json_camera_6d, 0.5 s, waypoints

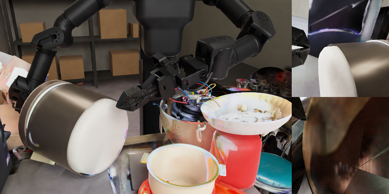R -327 192 958, 70 67 -26, -57 30 -76, 95. L -73 25 709, -87 46 -19, 23 71 66, 0. Camera 546, 0 -93 -38
{"right": {"position": [-0.327, 0.192, 0.958], "rotation": [0.434, -0.677, -0.594, -0.571, 0.303, -0.763], "gripper": 0.095}, "left": {"position": [-0.073, 0.025, 0.709], "rotation": [-0.436, -0.532, 0.726, 0.231, 0.713, 0.662], "gripper": 0.000}}

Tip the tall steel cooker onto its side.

{"right": {"position": [-0.340, 0.189, 0.961], "rotation": [0.453, -0.666, -0.592, -0.578, 0.286, -0.764], "gripper": 0.094}, "left": {"position": [-0.079, 0.021, 0.711], "rotation": [-0.434, -0.533, 0.726, 0.227, 0.715, 0.661], "gripper": 0.000}}
